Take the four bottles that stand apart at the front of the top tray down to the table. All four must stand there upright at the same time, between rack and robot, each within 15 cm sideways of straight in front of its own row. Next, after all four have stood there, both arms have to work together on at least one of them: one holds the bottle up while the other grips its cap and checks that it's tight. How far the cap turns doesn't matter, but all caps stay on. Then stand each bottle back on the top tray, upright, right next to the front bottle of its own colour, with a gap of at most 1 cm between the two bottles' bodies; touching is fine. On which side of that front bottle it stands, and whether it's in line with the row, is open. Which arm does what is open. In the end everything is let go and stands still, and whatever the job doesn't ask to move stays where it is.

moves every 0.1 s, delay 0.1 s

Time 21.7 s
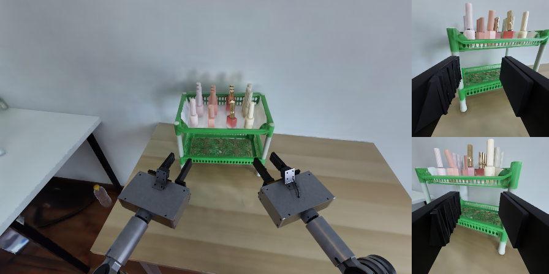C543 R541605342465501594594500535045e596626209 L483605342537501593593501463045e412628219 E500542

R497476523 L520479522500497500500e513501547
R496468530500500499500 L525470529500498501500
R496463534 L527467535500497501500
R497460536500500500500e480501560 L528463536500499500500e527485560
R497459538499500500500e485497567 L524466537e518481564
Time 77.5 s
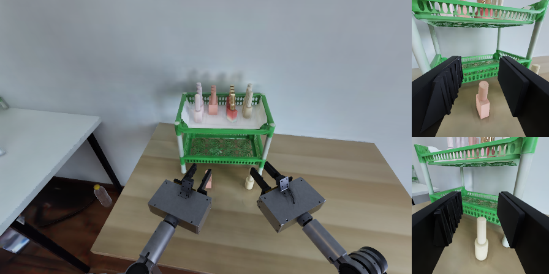C543 R541618345457503590590499543041e613628217 L498620345541503591591500459041e397624262 E500542

R500502499 L500502499
R501503499 L500503499
R501504499499500500500 L500504499
R500503499 L500503499
R500502500 L500503500
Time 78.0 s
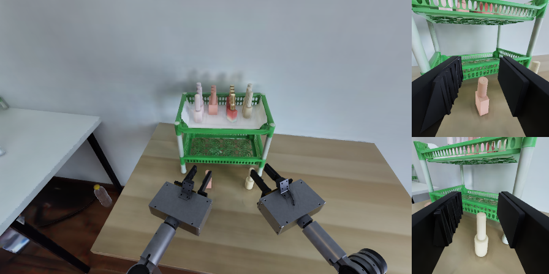C543 R541620344457503590590499543041e613627217 L498622344541503591591500459041e397624261 E500542

R501502500 L501503500
R501502499 L501503499
R500502499 L500502499
R500502500 L500502499
R500502500
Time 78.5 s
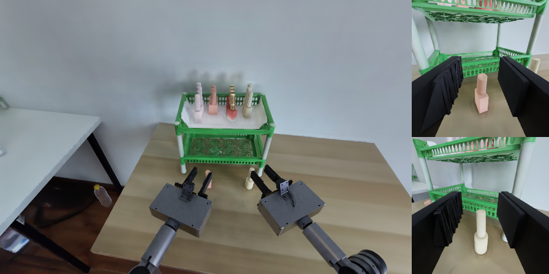C543 R541621344457503590590499543041e614627217 L498623344541503591591500459041e397625261 E500542

R500502499 L500502500
R500502499 L500502500
R500502500 L500502500
R500502500 L501502499
R501502500 L501502499
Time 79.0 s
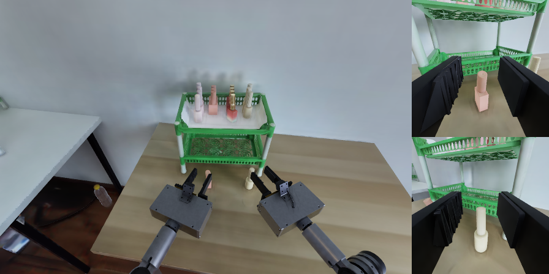C543 R541623344457503590590499543041e614627217 L498625344541503591591500459041e397625261 E500542

R501502499 L500502500
L500501500499500501500
hold
hold
hold
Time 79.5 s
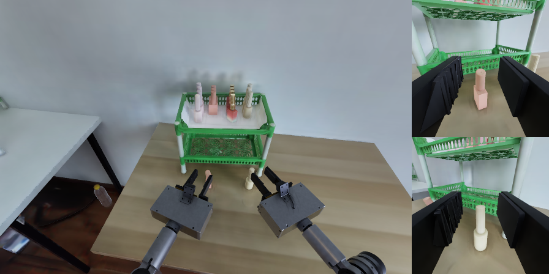C543 R542623344457503590590499543041e615627217 L498625343541504591591501459041e397625261 E500542

hold
R498504504 L502504504
R496508509 L504508508
R496509510499500499500 L504508510
R496508510 L504508509
R496508510 L504508509501500499500
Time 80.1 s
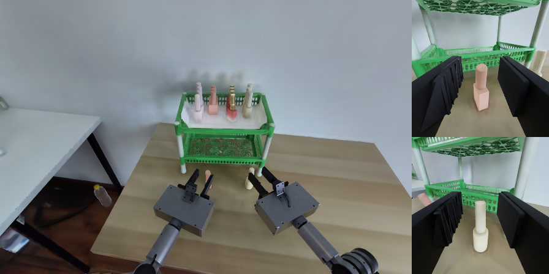C543 R540627347457505590590499543041e614628220 L499629347541505591591500459041e399624262 E500542

R496508509 L505508510
R498504505 L503504506
R497502507 L503501506
R495504511 L505503510
R497502507 L503502507
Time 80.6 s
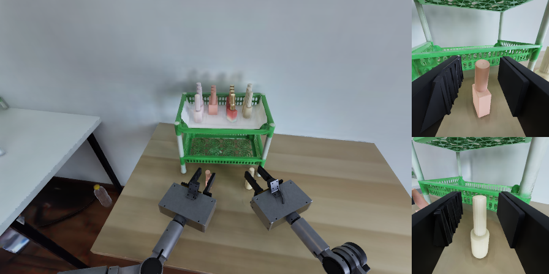C543 R538630351457505590590499543041e613629224 L501632351541504591591500459041e401623265 E500542

R498500505 L502500505
R497500506 L503500506
R498499504501501500472 L502499504500500500473
R499499501500501500472 L501499501500500500473
R500500500500500500492 L500499500500500500492
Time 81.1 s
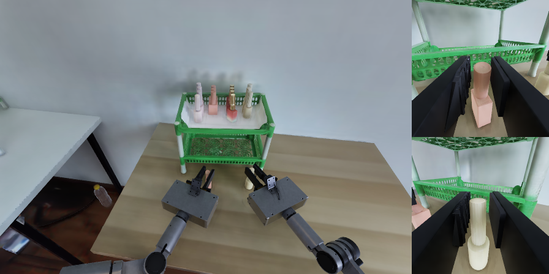C543 R537631354457504590590499543019e611630227 L503633354541503591591500459020e403622266 E500542

hold
hold
hold
R500491500500500500506 L500491500500500500506
R500482500 L500483500
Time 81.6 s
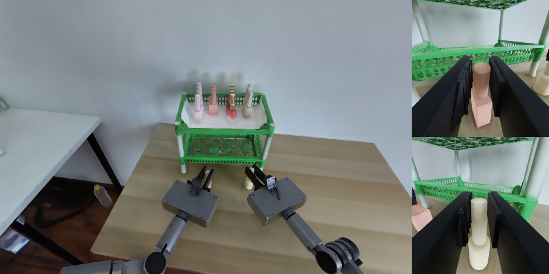C543 R537630354457505590590499543017e610630227 L503632353541504591591500459018e403622267 E500542

R500472500 L500473500
R500466499 L500465500500499500500
R500457497501502500500 L499455499501497499500
R500451496502503501500 L499449499501497499500
R499449496502503502500 L500447498501498499500
